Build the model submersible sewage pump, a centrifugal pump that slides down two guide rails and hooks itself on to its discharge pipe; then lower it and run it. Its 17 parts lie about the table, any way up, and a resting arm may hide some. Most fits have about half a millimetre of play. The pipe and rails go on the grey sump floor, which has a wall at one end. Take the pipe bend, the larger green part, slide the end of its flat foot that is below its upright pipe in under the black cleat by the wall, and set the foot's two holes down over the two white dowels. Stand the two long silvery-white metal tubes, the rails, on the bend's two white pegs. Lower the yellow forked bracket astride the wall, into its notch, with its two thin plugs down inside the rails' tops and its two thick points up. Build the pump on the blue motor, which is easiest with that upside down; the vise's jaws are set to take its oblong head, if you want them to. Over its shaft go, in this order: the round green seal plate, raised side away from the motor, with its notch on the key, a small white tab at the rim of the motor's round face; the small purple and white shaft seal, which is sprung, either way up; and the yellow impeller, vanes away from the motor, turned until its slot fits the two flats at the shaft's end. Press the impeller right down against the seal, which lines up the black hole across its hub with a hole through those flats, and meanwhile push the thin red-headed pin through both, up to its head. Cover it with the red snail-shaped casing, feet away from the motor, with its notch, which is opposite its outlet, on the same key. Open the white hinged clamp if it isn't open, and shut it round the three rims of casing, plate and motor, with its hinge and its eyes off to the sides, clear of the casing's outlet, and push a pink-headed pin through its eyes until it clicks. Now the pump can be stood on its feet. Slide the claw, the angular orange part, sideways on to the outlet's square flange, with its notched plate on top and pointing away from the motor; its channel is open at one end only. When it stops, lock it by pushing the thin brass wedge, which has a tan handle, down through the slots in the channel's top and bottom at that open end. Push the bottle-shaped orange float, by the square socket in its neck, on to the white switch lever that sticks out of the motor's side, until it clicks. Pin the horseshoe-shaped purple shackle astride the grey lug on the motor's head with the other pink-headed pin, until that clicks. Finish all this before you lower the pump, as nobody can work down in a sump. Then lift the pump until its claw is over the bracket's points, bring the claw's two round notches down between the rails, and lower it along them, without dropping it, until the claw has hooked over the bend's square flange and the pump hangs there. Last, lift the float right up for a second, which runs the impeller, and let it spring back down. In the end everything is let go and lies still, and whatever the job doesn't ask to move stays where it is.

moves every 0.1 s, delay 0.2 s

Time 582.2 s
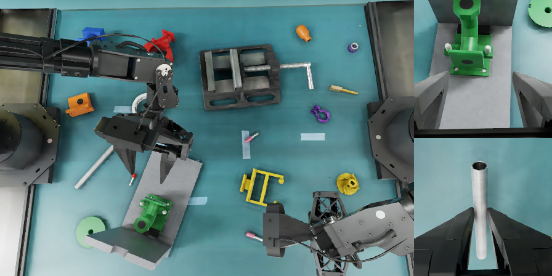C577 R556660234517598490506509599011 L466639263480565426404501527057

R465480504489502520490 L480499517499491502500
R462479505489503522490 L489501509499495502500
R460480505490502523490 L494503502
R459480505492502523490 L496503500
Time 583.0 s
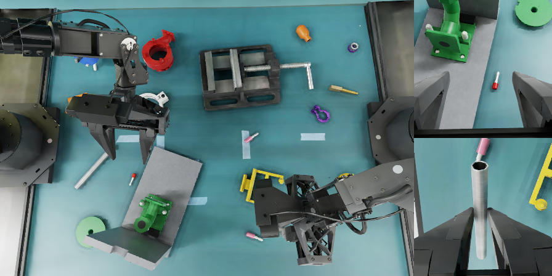C577 R533650236473592470497530595012 L458638270489564424401500515057

R466481506498501518490
R471483505498501515490
R468482506498501516490
R463481506499501519490
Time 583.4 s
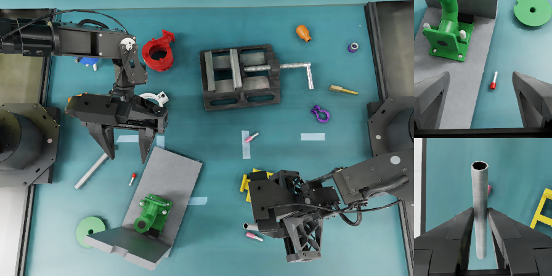C577 R523645238457584468491531595011 L457638270489564424401499514057

R469484505499502516490
R466483506500503516490
R461480506501502518490
R466481506500502516490
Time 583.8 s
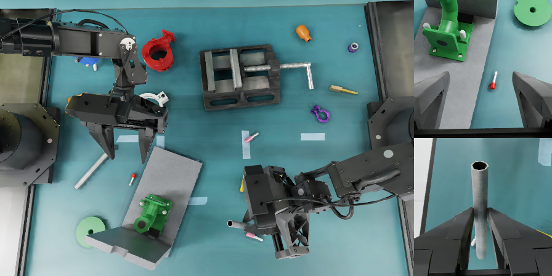C577 R514642239443575467485529594011 L457638270489564424401499514057

R464480507500503517490
R461478507501504518490
R466480506500504516490
R465480506501503517490
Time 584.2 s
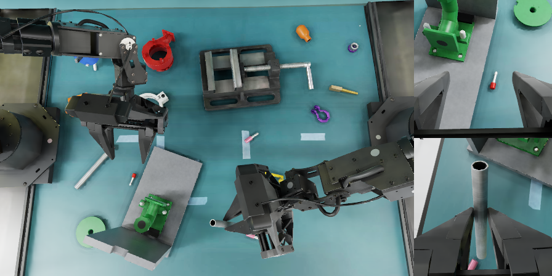C577 R504637240430565470480523595012 L457638270489564424401499514057

R461477506503501520490
R467478506504500517490
R466477506505501517490
R463477506505503518490
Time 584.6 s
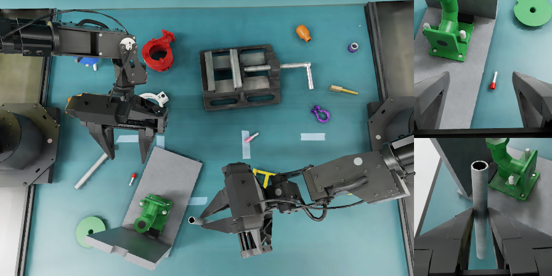C577 R494634241419552474480517596011 L457638270489564424401499514057

R468479506503504516490
R470482507502504514490
R472484507502504513490
R473485507502504512490
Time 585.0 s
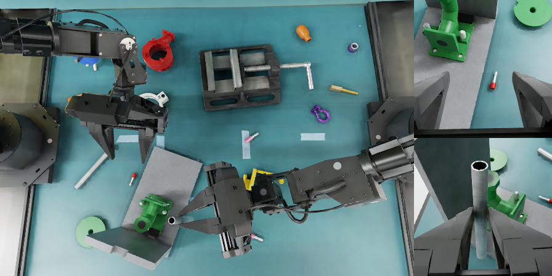C577 R484630242411540477478507597012 L457638270489564424401499514057

R477485506501503511490
R483485506500503508490
R488490504500502506490
R491494504499501504490
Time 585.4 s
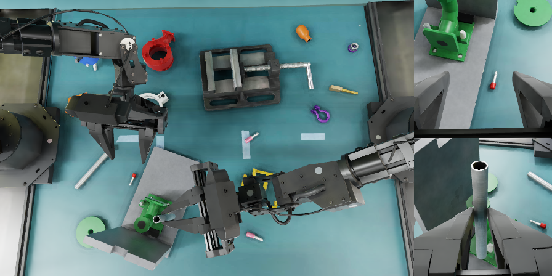C577 R477629243407532481480502598011 L457638270489564424401499514057

R492496503499501504490
R493496503499501504490
R493495503499501504490
R493494503498501503490
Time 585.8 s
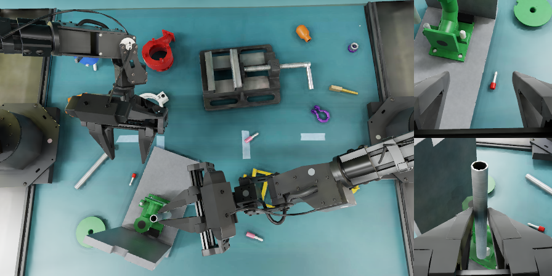C577 R476631244407531481481500598011 L457638270489564424401499514057

R493493503498501503490
R493489504498502503490
R494488504498501503490
R494487503498501504490
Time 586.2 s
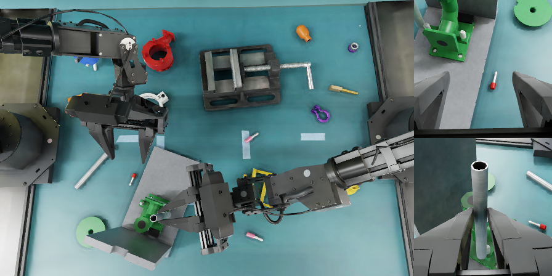C577 R475634243407531481480500598012 L457638270489564424401499514057

R495487504499501504490
R495488503499501503490
R495489503499501503490
R496489503499501503490
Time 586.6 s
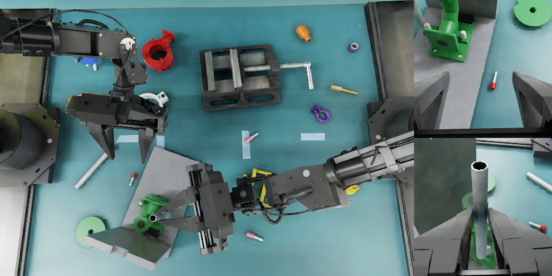C577 R475633243406530481481501598012 L457638270489564424401499514057

R497491504
R499495503
R501498500
R502498496
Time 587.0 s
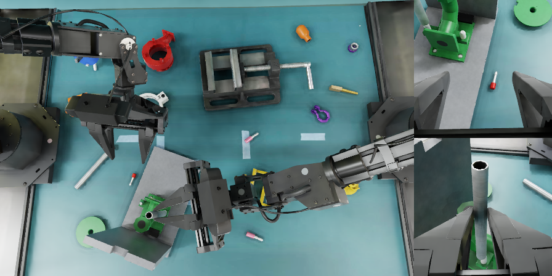C577 R473631245406528482482501598011 L457638270489564424401499514057

R502498496
R502498496
R502499497
R502501497
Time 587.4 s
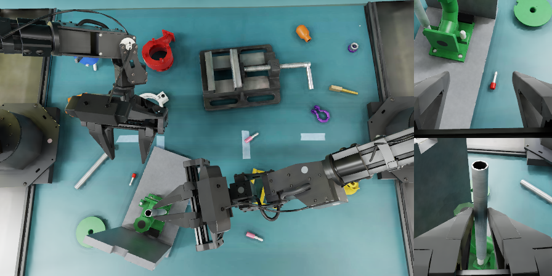C577 R473631245405527483482501598012 L457638270489564424401499514057

R501501498
R501501498
hold
hold
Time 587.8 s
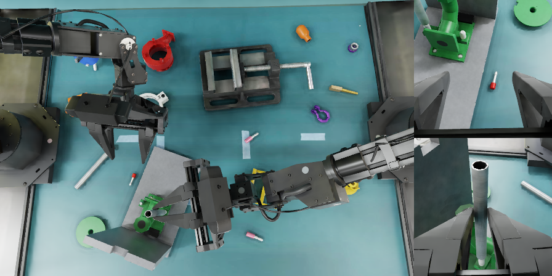C577 R473630245405527482482501598012 L457638270489564424401499514057

hold
R501503499501501500490
R502505499502501501490
R502505499
R502505500
R501506502
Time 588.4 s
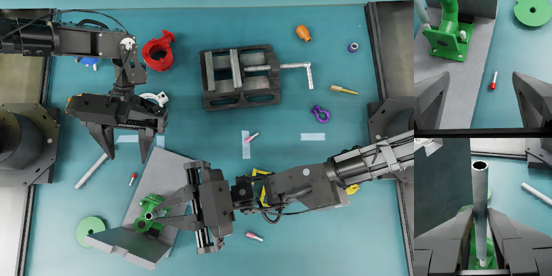C577 R474630244405526483482500598012 L457638270489564424401499514057

R501506502
R501506502
R501507502
R501506501
R500505501
R500505501
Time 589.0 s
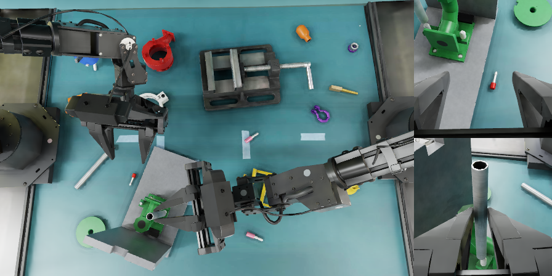C577 R474630244405526483482499598012 L457638270489564424401499514057

R500504501
R500503501
R500503501
hold
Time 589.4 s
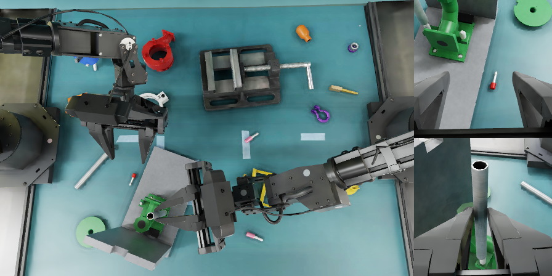C577 R474631244405526483483499598012 L457638270489564424401499514057

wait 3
R499500501
R499500502
R499501502
R499500502
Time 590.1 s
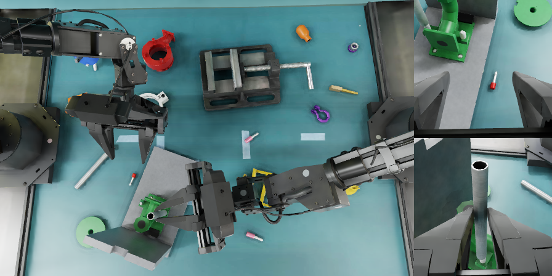C577 R474631244405527483482499598012 L457638270489564424401499514057

R499500503
R499500503
R499500503
R500500502
hold
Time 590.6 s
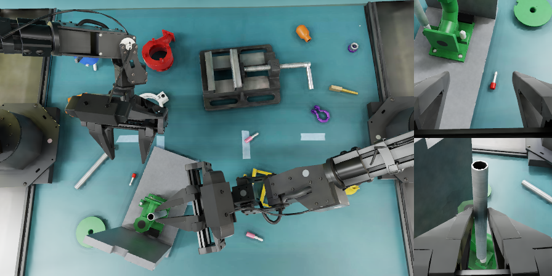C577 R474632244405527483482499598012 L457638270489564424401499514057

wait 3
R500502500
R499502500
R499503500
R499504500500500501490
R500503500
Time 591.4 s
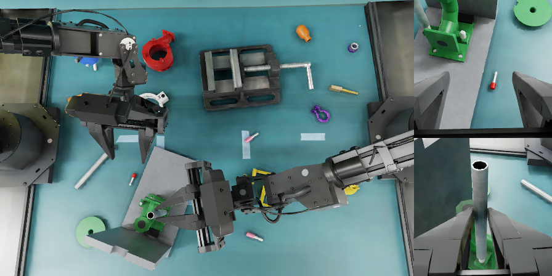C577 R474632245405527483482499598012 L457638270489564424401499514057

hold
hold
hold
hold
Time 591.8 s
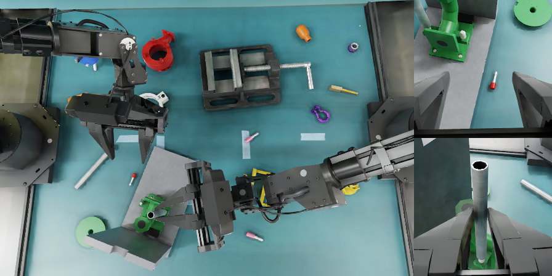C577 R474633245405526483482499598012 L457638270489564424401499514057

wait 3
R500503500
R500506500
R500509500
R500511500
R501510500
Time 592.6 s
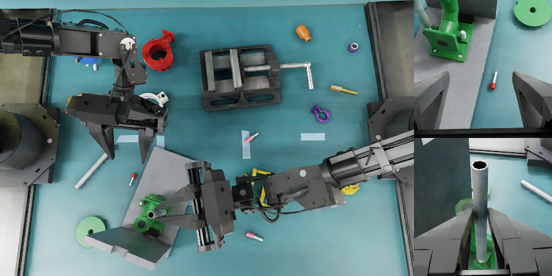C577 R474633245405525483482499598012 L457638270489564424401499514057

R501503500
R500501500
hold
R501502500
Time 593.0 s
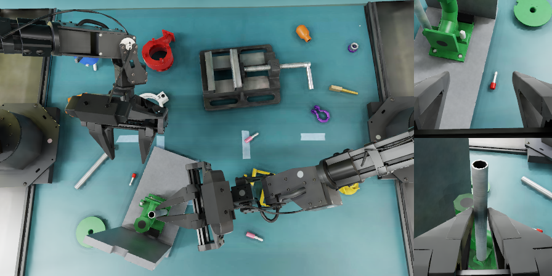C577 R474635245405525483482499598012 L457638270489564424401499514057

R501502500
hold
hold
hold
R500501500500500499517
R500501500500500499517
R500500500500500499514
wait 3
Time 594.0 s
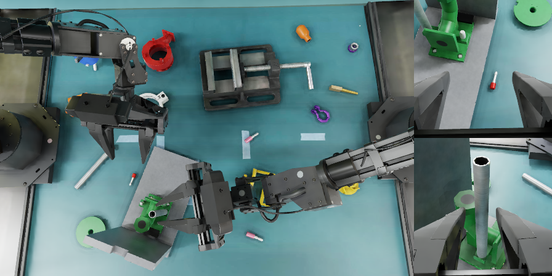C577 R474636245405527483482499598027 L457638270489564424401499514057

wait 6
R499498500
R499498500
R500498499
R500498499
hold
R505497500 L495496503504502498500
R510495502500500502500 L490492506508504496500
R521493503 L484495505514506493495
R528491504 L480501502518508491495
R522493502 L478506497520510491493
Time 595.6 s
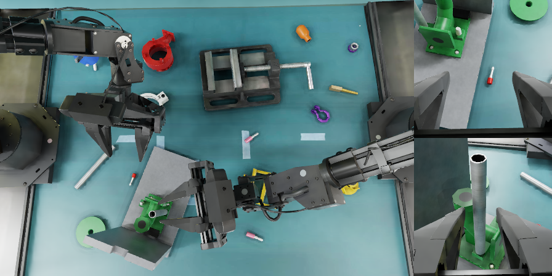C577 R475636245405527483483499598028 L456637271488567427401500516057

R512496498 L478507495520511491495
R506501495 L479509496520510491493
R504501495 L479510497521509491495
R503501495 L479510497521510491493
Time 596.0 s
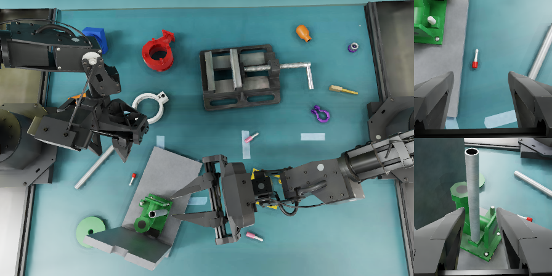C577 R481633248404525484483499599028 L448639272490584447404506528048

R503500495 L479510496521510490495
R503500496 L480511497520510490493
R501500498 L480511497520510490495
L481511498521511491500
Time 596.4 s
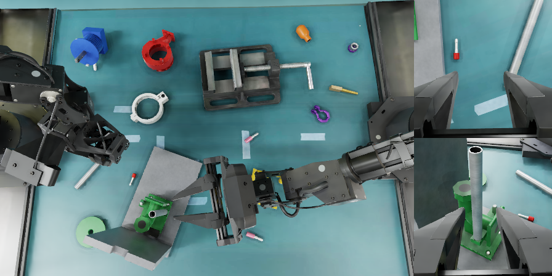C577 R482633247405525484483499598028 L441642271495595470408507539040

L481511498521511491500
L482512498520511490500
L483512498520512490500
L485513498520511490500
